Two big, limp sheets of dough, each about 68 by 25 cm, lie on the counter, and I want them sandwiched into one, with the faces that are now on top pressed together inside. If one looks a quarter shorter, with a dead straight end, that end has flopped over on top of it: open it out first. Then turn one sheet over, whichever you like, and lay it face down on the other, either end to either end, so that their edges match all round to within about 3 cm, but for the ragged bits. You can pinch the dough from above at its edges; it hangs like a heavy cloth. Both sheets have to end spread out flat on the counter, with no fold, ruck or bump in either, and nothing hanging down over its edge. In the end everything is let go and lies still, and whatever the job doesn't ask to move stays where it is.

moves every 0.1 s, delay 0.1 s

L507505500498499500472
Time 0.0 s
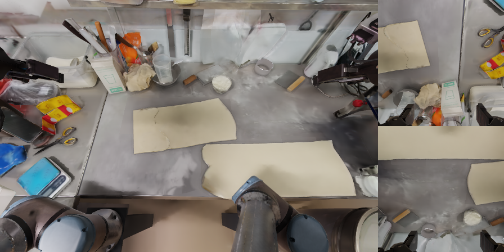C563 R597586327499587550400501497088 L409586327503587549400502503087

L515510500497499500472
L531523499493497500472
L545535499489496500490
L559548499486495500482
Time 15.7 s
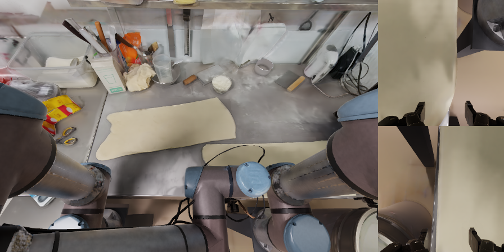C563 R668680268500600500495500600061 L541680265500600500505500400060

R498534497 L502534498
R499523498 L500523499
R499515499 L499515499
R499508499 L499508500
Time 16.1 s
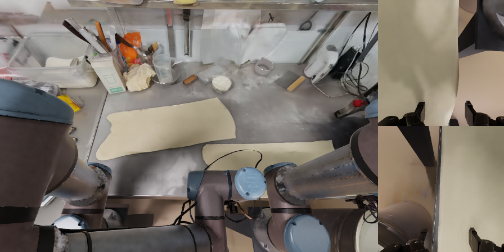C563 R668687267500600500495500600061 L542687265500600500505500400060

R500504499 L499504500
R500502499 L499502500
L499502500
hold
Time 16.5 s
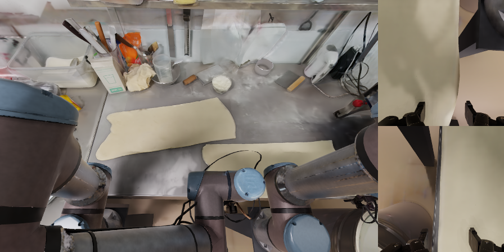C563 R668688267500600500495500600061 L542688265500600500505500400060

hold
hold
R500500500500501500460 L500500500500501500460
R500500500500501500460 L500499500500501500460
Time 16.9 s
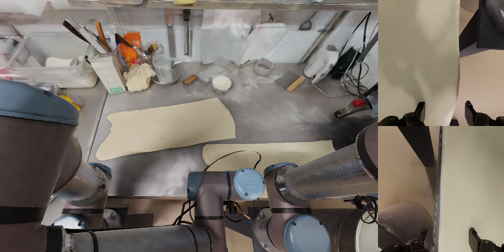C563 R668688267500600500495500600061 L542688265500600500505500400060

R500500500500501500460 L500499500500501500460
hold
R500500500500500500460 L500499500500500500460
R500500500500500500468 L500499500500500500464
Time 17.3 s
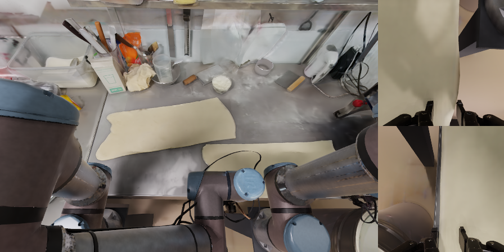C563 R668688267500600500496500600021 L541688265500600500505500400022

R500500501500500500480 L500499500500500500478
R500500501500500500480 L500499500500500500479
R500500501500500500490 L501499500500500500480
R500500501500500500492 L501500500500500500480
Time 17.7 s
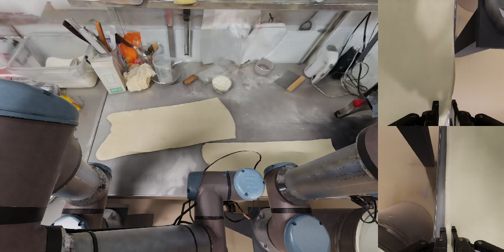C563 R668688267500600500496500600009 L541688265499600500505500400020

R500500501500500500492
R500500500500500500492
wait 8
L500500500500500500540
L500500500500500500540
L500500500500500500540
